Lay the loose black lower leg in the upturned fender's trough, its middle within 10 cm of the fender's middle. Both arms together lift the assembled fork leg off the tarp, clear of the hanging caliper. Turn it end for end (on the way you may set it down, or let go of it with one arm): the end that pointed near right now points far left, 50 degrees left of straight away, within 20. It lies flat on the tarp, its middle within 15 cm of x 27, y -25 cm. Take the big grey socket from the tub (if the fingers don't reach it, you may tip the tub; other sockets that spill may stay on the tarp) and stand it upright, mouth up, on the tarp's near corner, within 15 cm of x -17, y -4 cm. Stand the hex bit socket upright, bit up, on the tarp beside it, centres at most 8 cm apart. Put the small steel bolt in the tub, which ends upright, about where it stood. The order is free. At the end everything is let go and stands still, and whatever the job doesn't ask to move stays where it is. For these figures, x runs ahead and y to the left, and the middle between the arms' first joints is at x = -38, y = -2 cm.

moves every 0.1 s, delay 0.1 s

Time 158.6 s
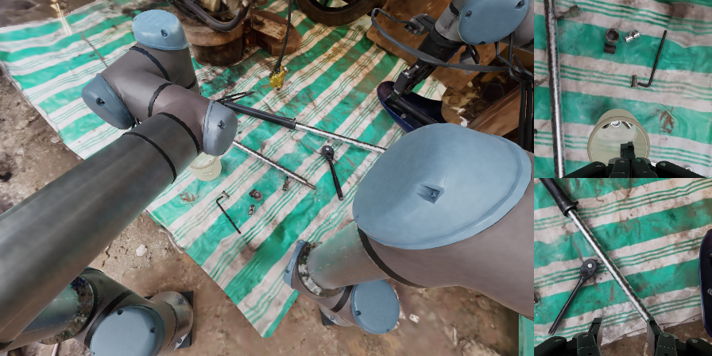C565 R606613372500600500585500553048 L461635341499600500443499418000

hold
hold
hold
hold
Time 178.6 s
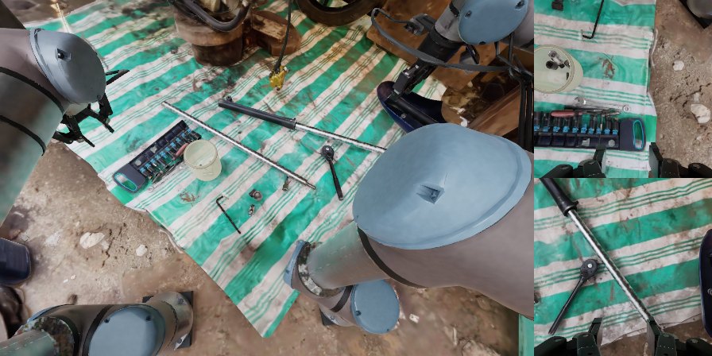C565 R606613372500600500585500553048 L407616330500600499442500419048

R393555499500498500500
R405548497
R377563485
R406548485
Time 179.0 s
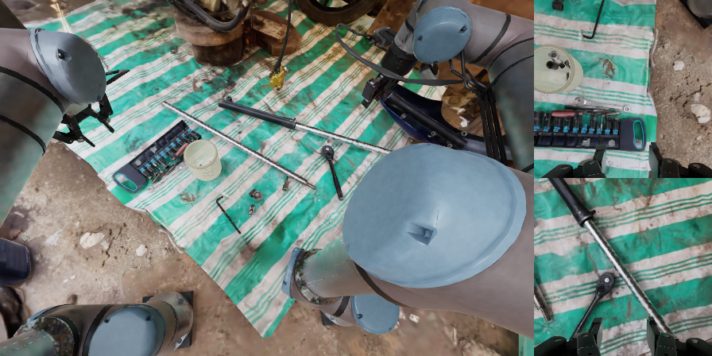C565 R586623373500600500584500554048 L407616330500600500442500419048

R379564467500498500500
R407549471
R381565449
R409550457
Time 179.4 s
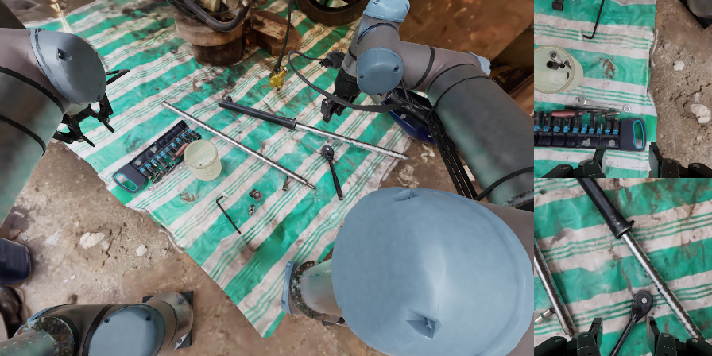C565 R560637368500600500583500555048 L407616330500600500442500419048

R388564433500498500500
R416549445
R403560421500497500500
R429546437
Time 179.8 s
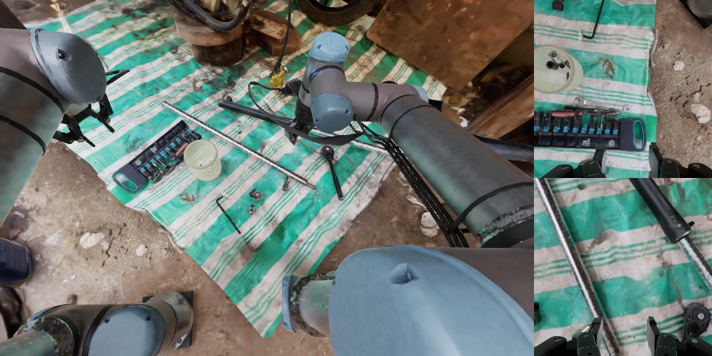C565 R535651355500600500583500556048 L407616330500600500442500419048

R422553417
R426555406
R443544422
R451541423500498500500
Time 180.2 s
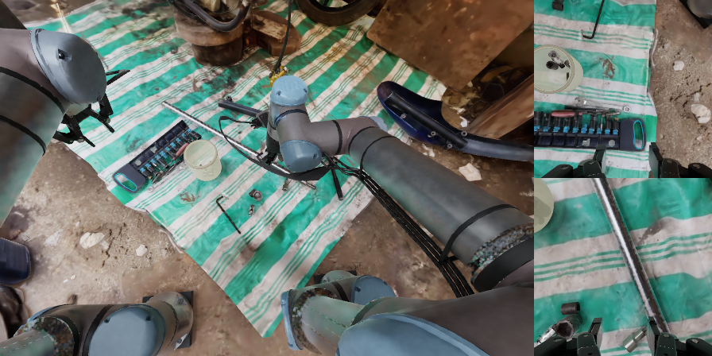C565 R516663336500600500582501558048 L407616330500600500442500419048

R465531439
R477521457
R486513473
R493507485
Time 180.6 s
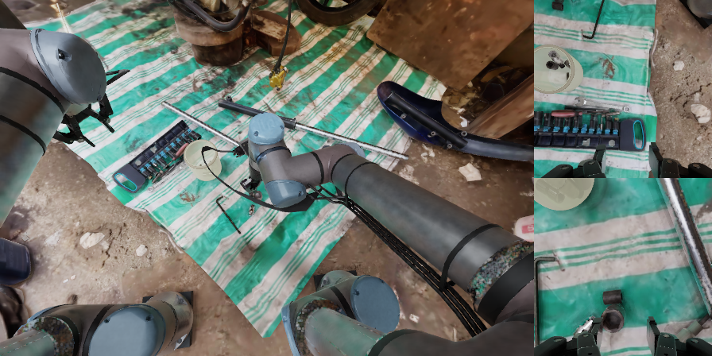C565 R506671321500600499581501559048 L407616330500600500442500419048

R497503493
R499501497
hold
R501499502
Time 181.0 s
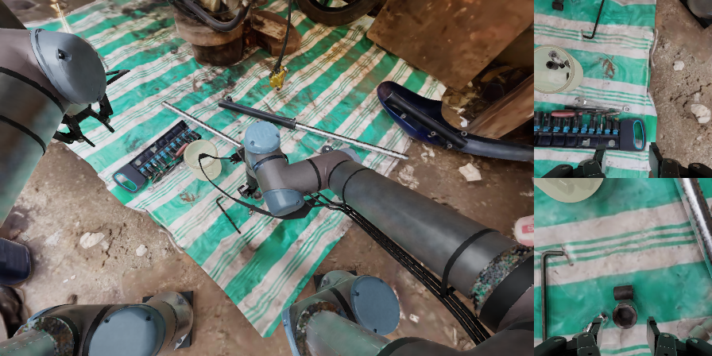C565 R505673318500600499581501559048 L407616330500600500442500419048

R501498503
R501499503
R501499503
R501499502
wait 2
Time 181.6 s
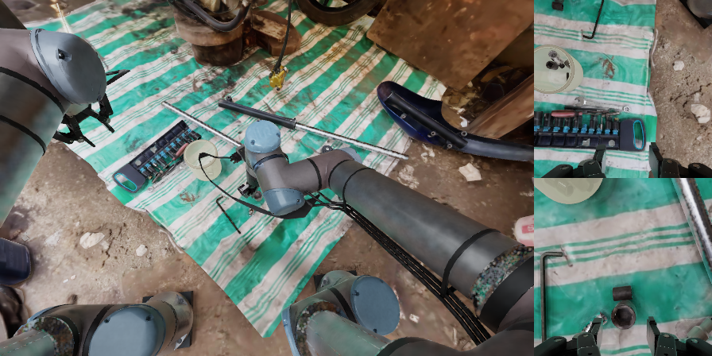C565 R505673318500600500581500559048 L407616330500600499442500419048

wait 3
R499514500500504500500
R499538500500511500500
R499550499500514500500
R500544498500512500500
R500532498500509500500
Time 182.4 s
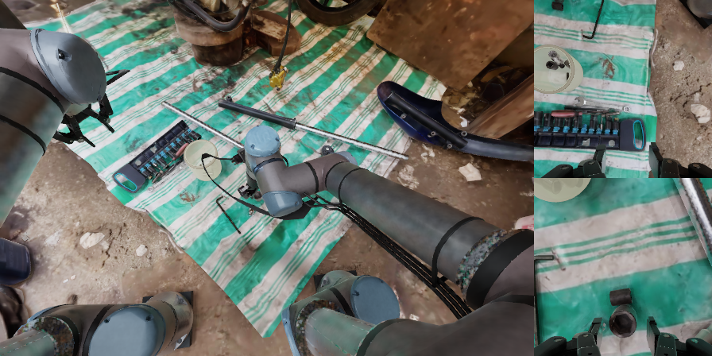C565 R505679319500600499584501554048 L407616330500600499442500419048

R500518498500505500500
R500509499
R500504499
R500502499
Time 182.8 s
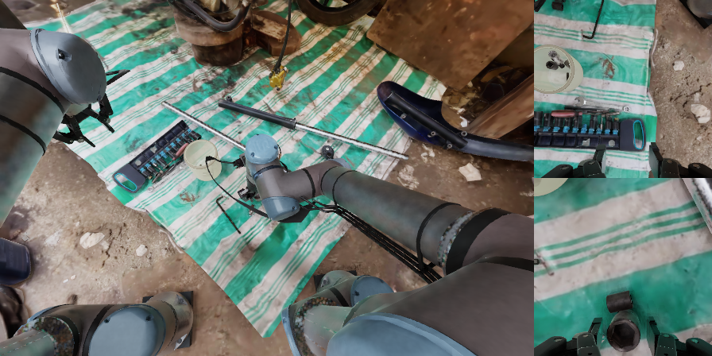C565 R505685318500600499587501549048 L407616330500600499442500419048

hold
hold
hold
R500500500500500500460
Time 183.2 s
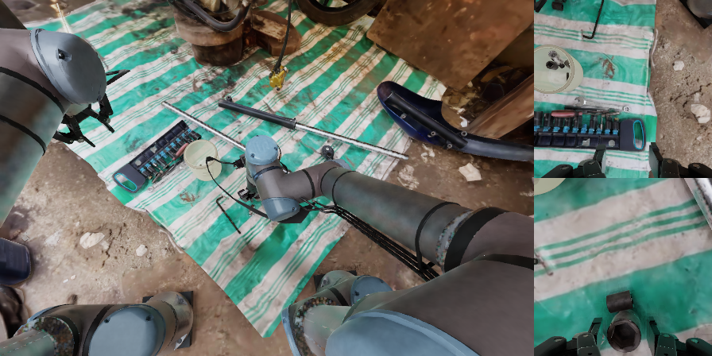C565 R505685318500600499588501548048 L407616330500600499442500419048

R500499500500500500460
R500499500500500500460
hold
R500499500500500500466
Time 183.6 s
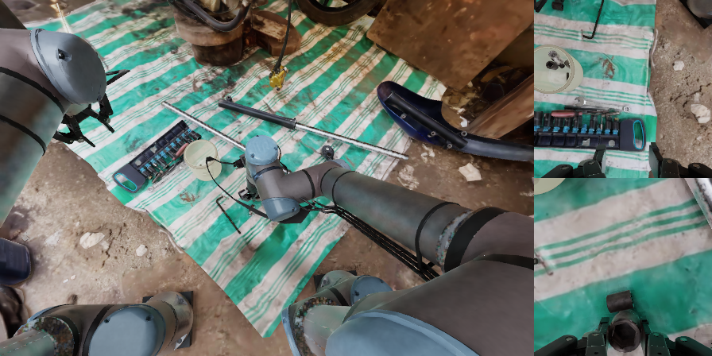C565 R505685318500600499588501548033 L407616330500600499442500419048

R500499500501500500467
R500500501501500500467
hold
hold
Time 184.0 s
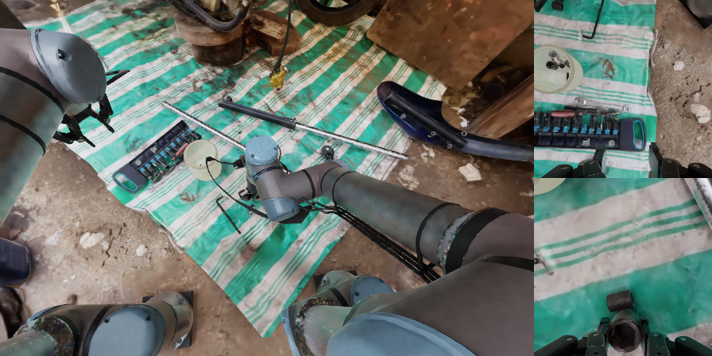C565 R505685318500600500588500548033 L407616330500600499442500419048

hold
hold
R500493500
R500485499
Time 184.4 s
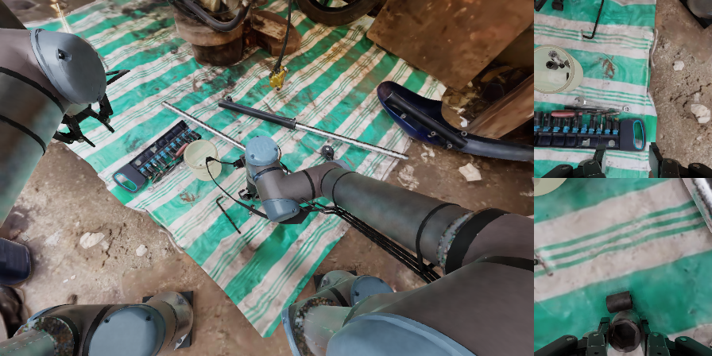C565 R505685318500600500588500548033 L407616330500600499442500419048

R499467497
R498451496
R495443481
R491439466
